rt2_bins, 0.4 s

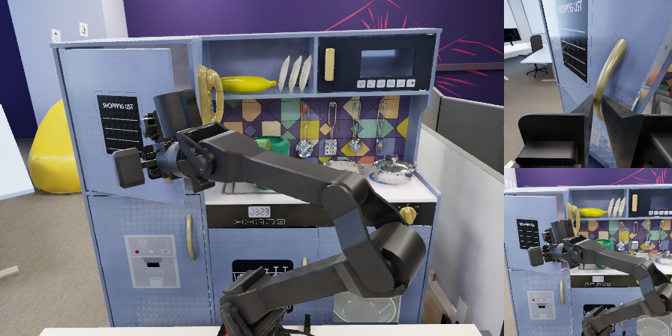R 208 186 293, 81 53 -26, 55 -83 1, 7. Camera -465 -24 528, 93 5 -36, 4 -100 -3

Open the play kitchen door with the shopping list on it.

0 124 130 127 129 128 130 253
